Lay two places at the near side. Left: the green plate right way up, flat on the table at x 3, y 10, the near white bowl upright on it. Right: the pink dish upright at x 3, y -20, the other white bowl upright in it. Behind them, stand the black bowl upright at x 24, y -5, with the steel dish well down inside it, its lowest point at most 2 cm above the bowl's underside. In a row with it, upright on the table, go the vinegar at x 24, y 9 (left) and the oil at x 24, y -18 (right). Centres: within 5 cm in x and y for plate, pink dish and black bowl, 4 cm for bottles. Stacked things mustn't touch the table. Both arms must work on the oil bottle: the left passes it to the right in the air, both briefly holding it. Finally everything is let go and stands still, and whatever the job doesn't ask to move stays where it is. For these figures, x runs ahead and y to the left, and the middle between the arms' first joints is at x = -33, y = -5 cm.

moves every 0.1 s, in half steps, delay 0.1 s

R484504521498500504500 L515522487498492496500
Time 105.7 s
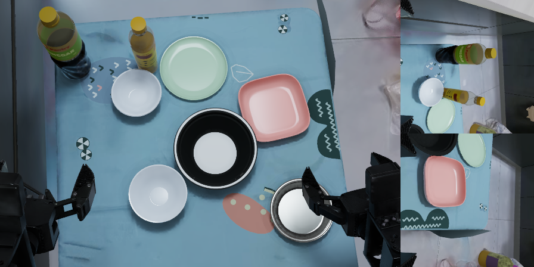C575 R555755309480560578597503523082e577704179 L441721301504560580600500496083e431708179

R468508541493498507500 L531544473497486494500
R472502537495498506500e519522552 L533542471495490493500e503478448
R470502541495498506500e527518557 L533544471497488492495e497472447
R465514547493496505500 L533552471499482490495
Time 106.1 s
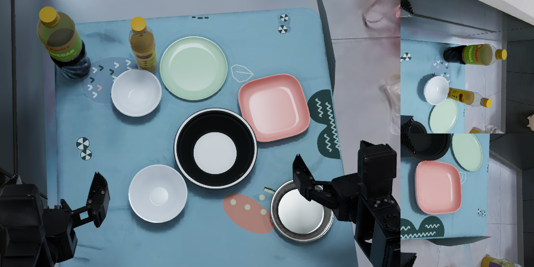C575 R550756315477562575597508523082e577708187 L444727297499560580600496504082e434705172

R454510560493496509500 L546568460495480485500
R472506537495498506500 L533544473495488489500e499480468
R470508539495498506491e514510558 L528536477497486490494e488482477
R461518546491498507491e515510572 L526538480501480490494
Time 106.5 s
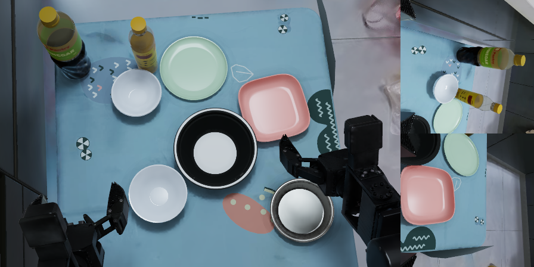C575 R544758324473564572596513524082e577712200 L450736293493561579598489517077e437700162

R460518558491498507492 L539554472497478486495
R456518558491496509487 L537550474500478484491e520488478
R454522558491496509490e494502580 L532546477502476484493e510490485
R458520554493498507493e501498574 L530544477499480486495
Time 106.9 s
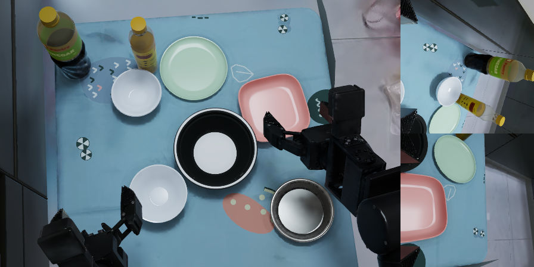C575 R536762334468567567595521525071e577714214 L455744289485561578592480533070e441698158

R462524555493498505487 L532542479501478486490
R458528554491498507489 L530542481504472484492e530500497
R463520545493498507491 L528538481501478486494e508504505
R464520543493498507486e504486565 L530538485502478484490
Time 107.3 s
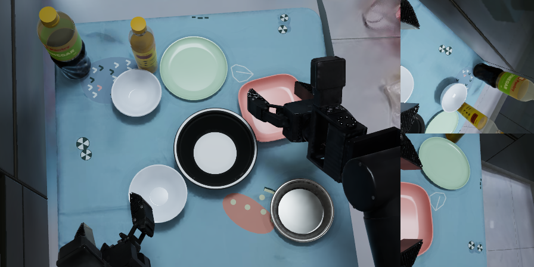C575 R528767345464569563593526524059e575713228 L460752285478561576583471548061e447697156

R461528548491496507489e507480573 L527538487504470482492
R480522536496498502491 L523530488503480488494e517510512
R477518532496498504487 L523530486503480488490e506512517
R469524533493498505489 L523532490506474484491
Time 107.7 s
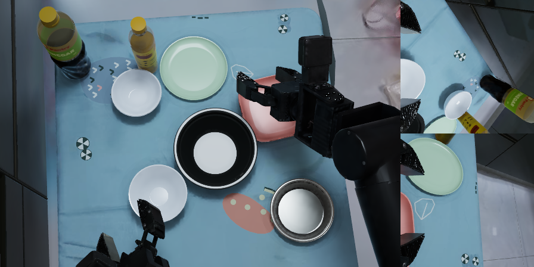C575 R523771353460569560592531524046e574710239 L464759282471562573570462560052e452698157

R475514528496498504492e504482545 L527528491503482486493
R482514522496498504489e510480541 L521524492503482488490e514514519
R497514514498498500491e506488525 L508514497503486494492e486518523
R486512515498498502493 L518518498503488492494
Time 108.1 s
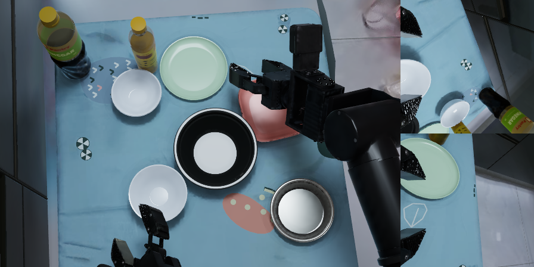C575 R518775358458570557591535524034e574707247 L467764280466563570557455569042e457700160

R484512515 L512514499505486490500
R484512519498500502492 L517520494503484488493e508514523
R489506509498500502493e502488520 L508510497503490494493e481518526
R491506509498498502494e508486521 L512508501502494496495
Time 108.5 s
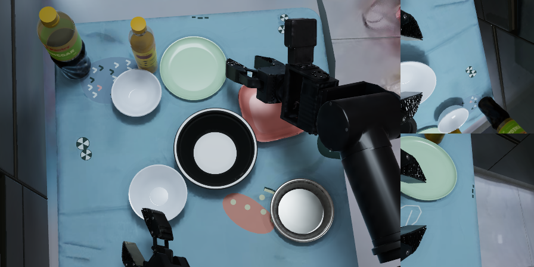C575 R516777360456570556590537524027e572706251 L469767279463564568547450573035e458702164

R497510512 L510508501503492494500
R493508511498500502500 L512512497503490494500e496514524
R491504505 L506508499502494496500e475518528
R491504505 L508506503502496496500
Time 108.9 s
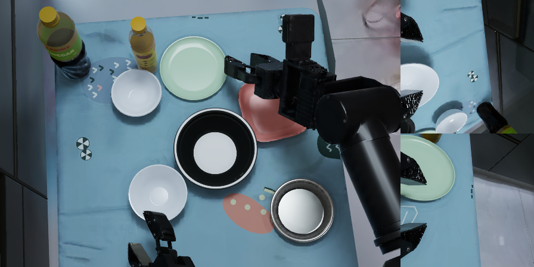C575 R515778362456571555589538524023e572703255 L471769278460564566541448575032e458705167

R491504509e508486521 L508506501502494496500
R489506511498498502500e508482525 L510510497501492494500e497514526
R499508508 L508508499500494496500e481516530
R500502504 L505500507
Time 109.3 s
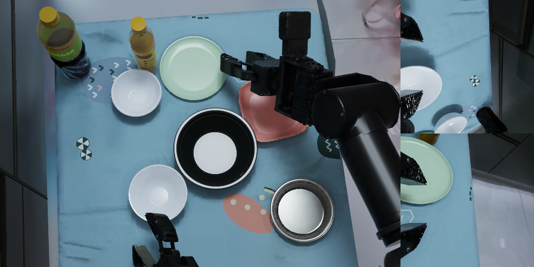C575 R513779364454570554589539524023e572701258 L472771277459565564536446576032e456707171

L504498504
hold
hold
hold
hold
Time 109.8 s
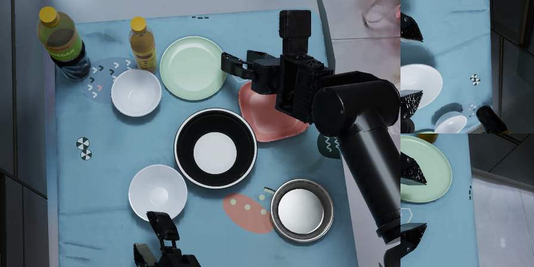C575 R513779364455571554589539524023e572701259 L472771278459564565536446576032e455708173

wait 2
R496504502 L500504504
R494508503 L499510506
R491510505 L499512508e479514530
R491510505 L497510510e472516537
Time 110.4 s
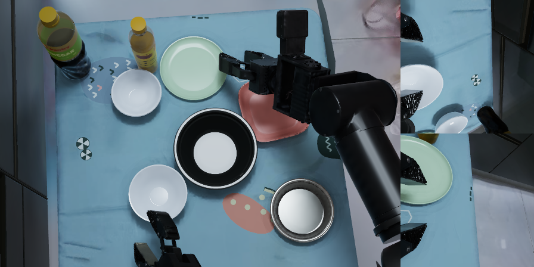C575 R512780364454571554589539524023e571701259 L472773278459565564535446576032e454709174

R491510505 L499508514
R491510505e499490514 L501510512
R495506506e505490513 L501508506e483510526
R504508504 L499506508e481510532
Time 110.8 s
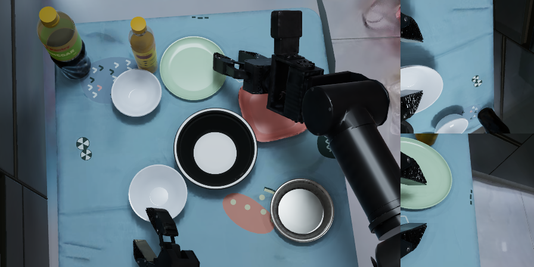C575 R510782365453570554588540524023e569699261 L471775280459565564535446576032e451711179

R502510504 L501508512
R498510504 L501510510
R494508503 L499512508
R498508504 L499510510e487508529
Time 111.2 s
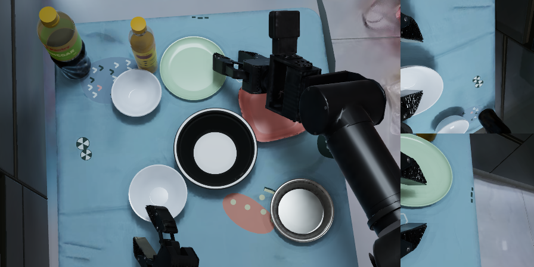C575 R510783366454571554589539524023e568698263 L471776281459564565536446576032e449712183

R498506502 L499508508e483508532
Re509494507 L501506512
Re511492507 L501508508
R510502503 L499510508
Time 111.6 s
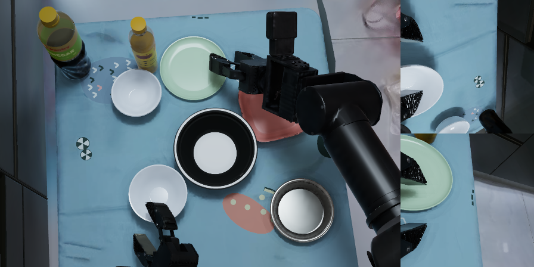C575 R508784366454570554588540524023e567697264 L471779283459564565536446576032e447713188

R506502501 L501506506e494504521
R502504502 L502502504e490504523
R498508504 L502498504
R496510504
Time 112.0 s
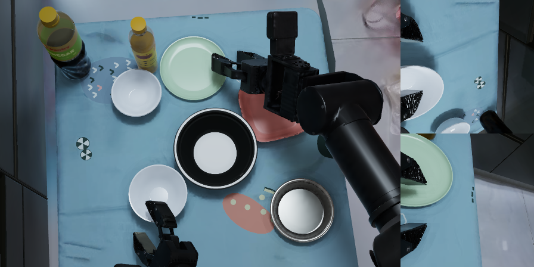C575 R509785366454571554589539524023e568697265 L471780284459564565535446576032e446714191

R500512500
R500500500
R500500500500500500500
hold
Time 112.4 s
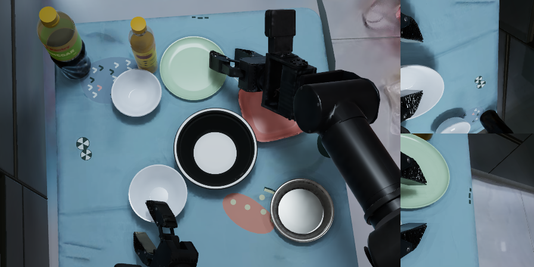C575 R508785367454570555589539524023e566696266 L471780284459564565536446576032e446714191

hold
R500502498500500500487 L500500500500500500482
R500504500500500500487 L500500500500500500482
R500504500500500500480 L500500500500500500472
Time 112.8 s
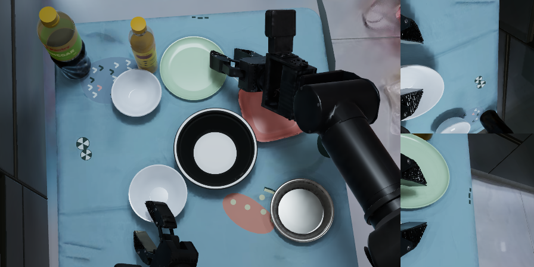C575 R508785368454570555589540524018e566696266 L471780284459564565536446576024e446714191

R500502498500500500486 L500500500500500500480
R498500498500500500493 L500500500500500500489
hold
hold
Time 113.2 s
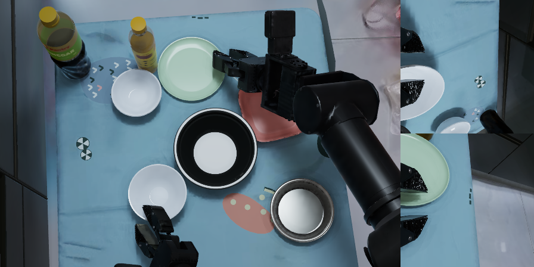C575 R508785367454570555589540524003e566696265 L471779284459564565536446576005e445714191

hold
R508480499 L500480500
R515460495 L500458500
R510440499 L502440502
R500432500 L502438502
